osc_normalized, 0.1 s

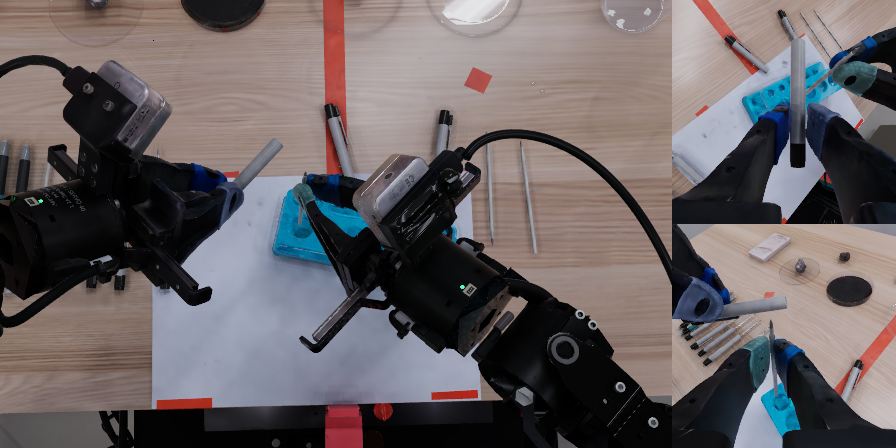R 252 23 177, 62 71 -35, 69 -70 -19, 2. L 250 77 184, 30 -70 -65, -62 -66 43, 9. Camera 157 8 698, 13 -1 -99, -3 -100 0

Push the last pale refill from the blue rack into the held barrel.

[0.034, -0.035, 0.002, 0.045, 0.092, -0.028, 1.00, 0.000, 0.000, 0.000, 0.000, 0.000, 0.000, 1.00]
